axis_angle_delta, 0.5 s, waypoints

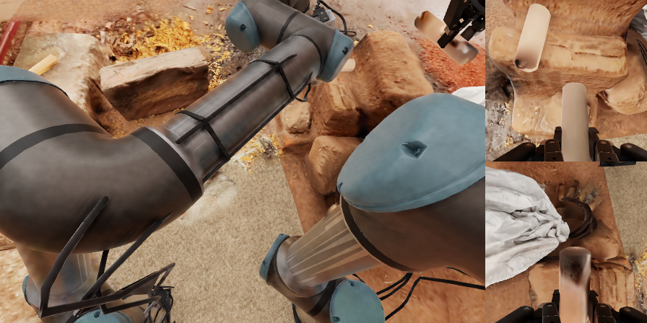R 482 -496 551, 0 0 -100, 6 100 0, 33. L 581 -240 364, 1 -35 -94, -100 -6 1, 31. Camera 83 2 841, 45 -9 -89, -10 -99 5

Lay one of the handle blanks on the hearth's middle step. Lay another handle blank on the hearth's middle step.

right position: 0.0 0.0 0.0; rotation: -0.03 0.76 0.65 0.1; gripper: 0.0
left position: 0.0 -11.8 2.3; rotation: -0.25 -0.05 -0.97 8.1; gripper: 0.0
